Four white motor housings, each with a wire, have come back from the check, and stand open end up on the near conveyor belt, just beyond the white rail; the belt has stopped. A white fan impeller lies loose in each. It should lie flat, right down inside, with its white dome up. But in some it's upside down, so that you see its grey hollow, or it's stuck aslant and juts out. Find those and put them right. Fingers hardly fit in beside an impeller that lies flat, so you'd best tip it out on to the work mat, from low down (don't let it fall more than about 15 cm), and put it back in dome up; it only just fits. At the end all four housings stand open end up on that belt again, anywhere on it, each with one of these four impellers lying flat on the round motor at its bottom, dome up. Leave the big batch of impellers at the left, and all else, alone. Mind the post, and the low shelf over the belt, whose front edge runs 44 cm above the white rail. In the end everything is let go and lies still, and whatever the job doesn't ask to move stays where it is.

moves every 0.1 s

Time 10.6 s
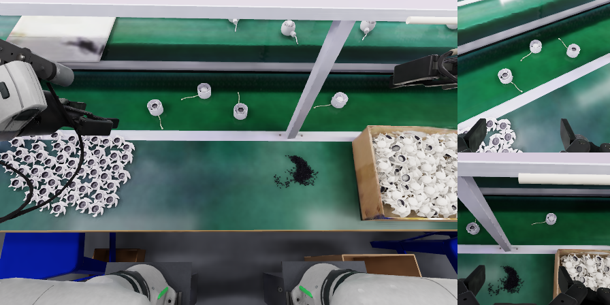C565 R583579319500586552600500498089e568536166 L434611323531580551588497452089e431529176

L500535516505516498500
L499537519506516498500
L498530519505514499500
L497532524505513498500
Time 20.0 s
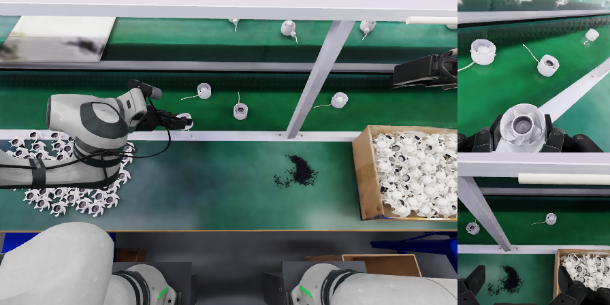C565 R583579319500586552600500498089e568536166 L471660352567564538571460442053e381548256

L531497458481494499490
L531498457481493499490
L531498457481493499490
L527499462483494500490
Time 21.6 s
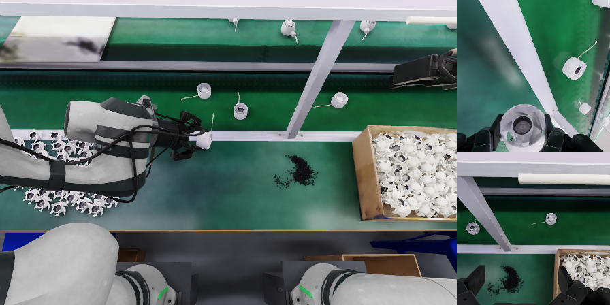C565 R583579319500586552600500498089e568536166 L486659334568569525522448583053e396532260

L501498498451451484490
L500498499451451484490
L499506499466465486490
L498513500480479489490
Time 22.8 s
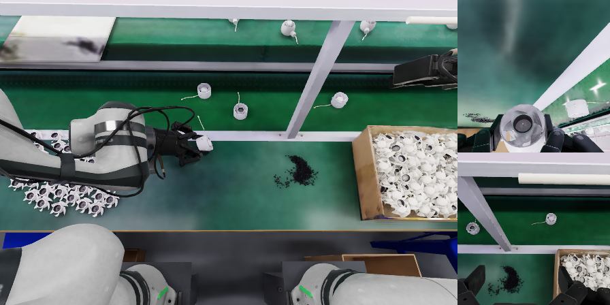C565 R583579319500586552600500498089e568536166 L486667333575561526472493596053e393539265

L503501503505498484490
L503497504507499481490
L502496504507499482490
L501495504507499485490
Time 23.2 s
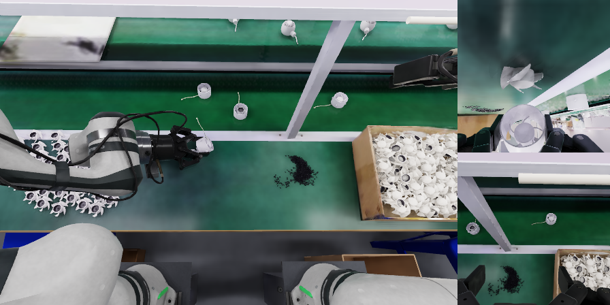C565 R583579319500586552600500498089e568536166 L487669333582550528471494596053e387546264

L502494503505498489490
L503493503504499493490
L503492503503499495490
L502492502502500497490
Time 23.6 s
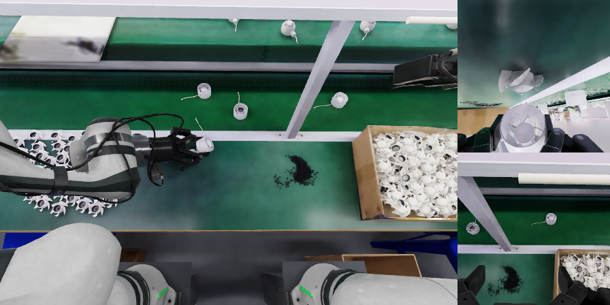C565 R583579319500586552600500498089e568536166 L487669333585543530469493595053e382551263

L501493502502500497490
L500494501
L499496500
L498498499
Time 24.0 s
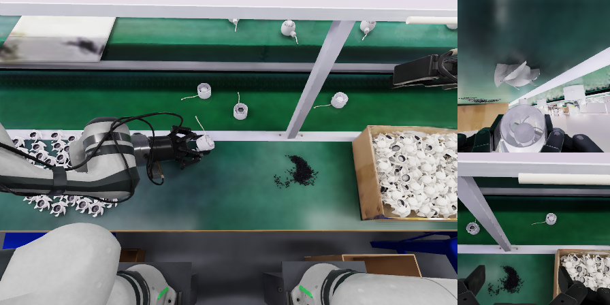C565 R583579319500586552600500498089e568536166 L487667334586541531469492595053e382551262

L499499498
L500500498
L500501497
L501501497
L501501497
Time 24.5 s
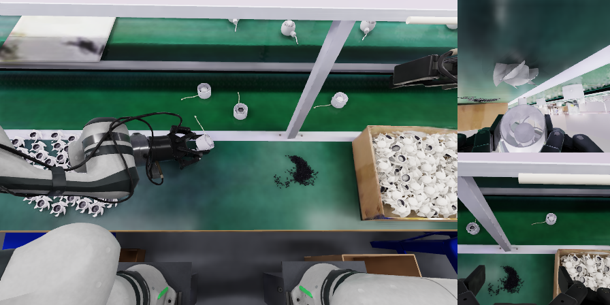C565 R583579319500586552600500498089e568536166 L487667334586540532469492595053e382551262

L500501497
hold
hold
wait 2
L500481500
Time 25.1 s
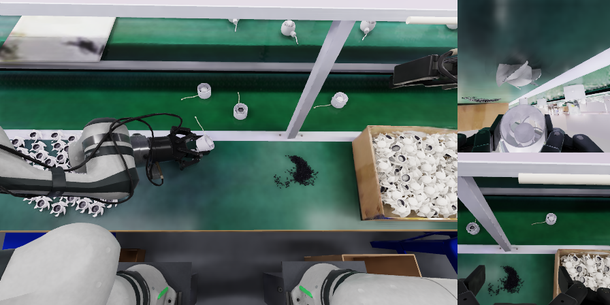C565 R583579319500586552600500498089e568536166 L487667334586540531469492595053e382550261

L500463500
L500464500519509508490
L498474498538518516490
L498488496554525522490
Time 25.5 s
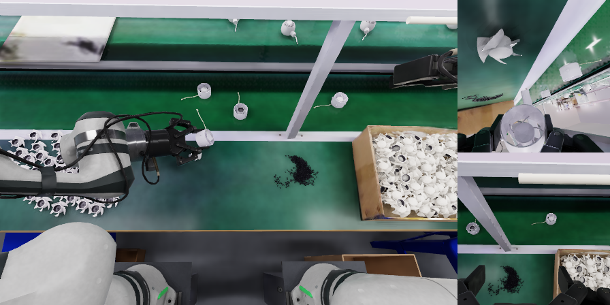C565 R583579319500586552600500498089e568536166 L487658334586540531482468593053e384545257

L499496498562529524490e476527480
L499498501565529525490e470539479
L501497505567529523490
L503494508569529522490
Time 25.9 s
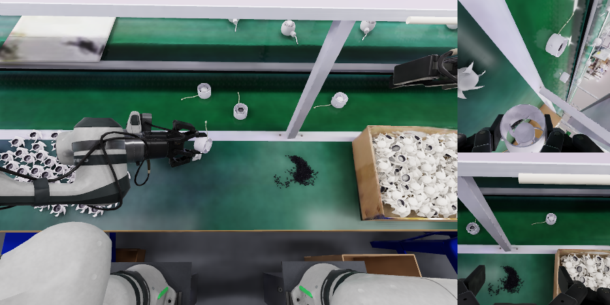C565 R583579319500586552600500498089e568536166 L486660331586544528524419553053e380549252

L504493510569529521490
L504492511569529521490
L504492512569529521490
L492495522553520518490
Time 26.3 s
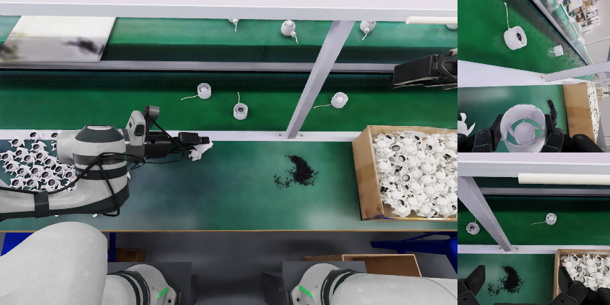C565 R583579319500586552600500498089e568536166 L486659332586543528549415479053e374557248

L480499531537511515490
L473502536524504511490
L467504541519501511490
L464506544517500511490
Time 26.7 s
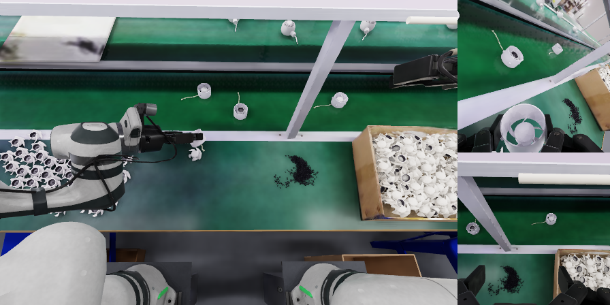C565 R583579319500586552600500498089e568536166 L480659339583545532555432452053e373559246

L464506542514500511490
L463508542514500512490
L463509542514500513490
L466509540513500512490
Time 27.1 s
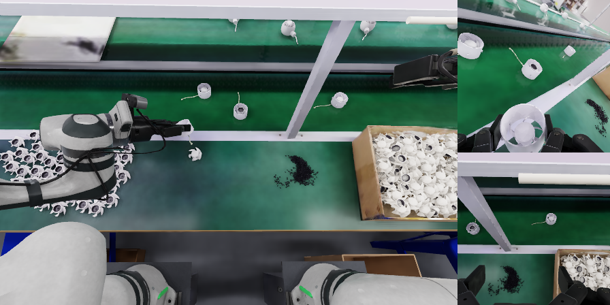C565 R583579319500586552600500498089e568536166 L469661349579549538561446442053e373559246

L466510541512500513490
L465510543513501513490
L466510542512500513490
L465510543513500513490
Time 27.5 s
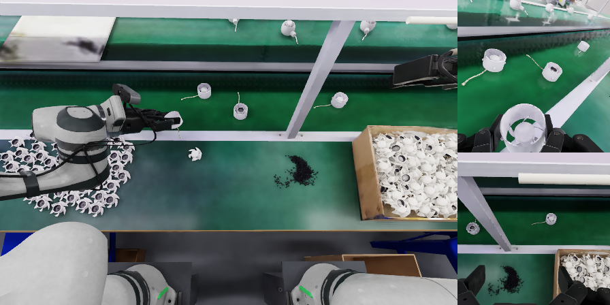C565 R583579319500586552600500498089e568536166 L461663356575552542564460435053e373559248

L464510544513500513490
L466510542513500512490
L466510544513500512490
L465510546514500512490
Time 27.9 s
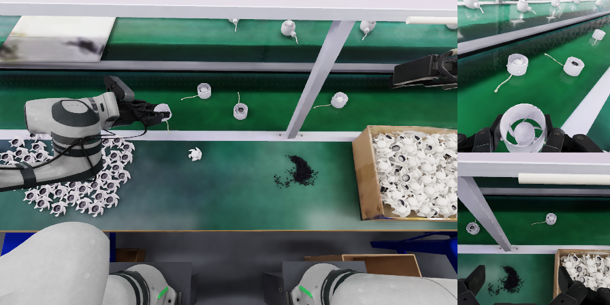C565 R583579319500586552600500498089e568536166 L451665365569555546566477428053e374560250

L468509545513499511490
L471513543513498509490
L476516540511498507490e493535513
L482516534509498505490
